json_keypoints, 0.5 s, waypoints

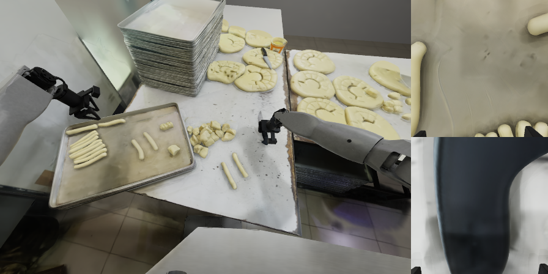R 650 -280 20, 27 0 -96, 1 100 1, 66. L 558 584 250, 11 -25 -96, -90 -43 0, 56. Base. Head 2 60. Camera 156 65 765, 50 2 -87, 4 -100 0
{"right": {"points": [617.6, -280.6, 135.2, 649.4, -322.9, 19.3, 649.9, -237.2, 19.9]}, "left": {"points": [544.7, 613.4, 365.1, 523.9, 567.4, 249.7, 592.7, 600.4, 249.4]}, "base": [0.0, 0.0, 0.000], "head": [0.043, 1.054]}

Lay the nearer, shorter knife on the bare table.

{"right": {"points": [615.6, -280.8, 132.6, 647.1, -303.3, 16.7, 647.3, -257.4, 16.9]}, "left": {"points": [545.0, 613.6, 365.3, 523.6, 567.5, 250.0, 593.1, 600.8, 249.5]}, "head": [0.040, 1.054]}
